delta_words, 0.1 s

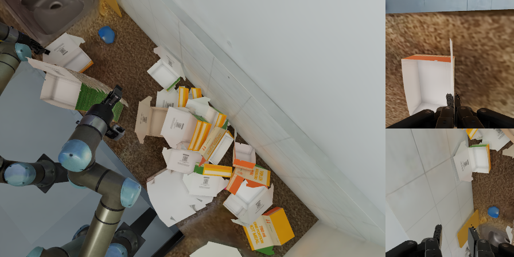R -272 858 253, 11 64 76, -72 58 -38, 36. L -799 1319 617, 40 91 0, -63 28 73, 2. Camera 1495, 0 99 14, 100 0 0

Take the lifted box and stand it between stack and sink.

R right 0 close 1 L down 2 tipaway 0 close 2
